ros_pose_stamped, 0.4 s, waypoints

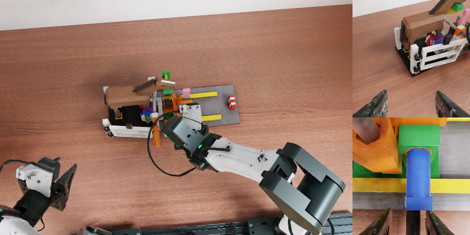R 316 -6 40, 59 4 -81, 4 -100 -2, 30. L 190 306 218, 80 -39 -45, -44 -90 1, 40. Camera 49 61 910, 33 -4 -94, -8 -100 1
right_pose: {position: {x: 0.3156, y: -0.0061, z: 0.0400}, orientation: {x: -0.951, y: -0.015, z: -0.309, w: 0.014}}
right_gripper: {position: 0.0302}
left_pose: {position: {x: 0.1902, y: 0.3064, z: 0.2175}, orientation: {x: 0.830, y: -0.190, z: 0.510, w: 0.121}}
left_gripper: {position: 0.0400}

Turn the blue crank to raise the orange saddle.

right_pose: {position: {x: 0.3146, y: -0.0103, z: 0.0289}, orientation: {x: -0.953, y: -0.018, z: -0.301, w: 0.003}}
right_gripper: {position: 0.0186}
left_pose: {position: {x: 0.1903, y: 0.3063, z: 0.2176}, orientation: {x: 0.830, y: -0.190, z: 0.511, w: 0.121}}
left_gripper: {position: 0.0404}
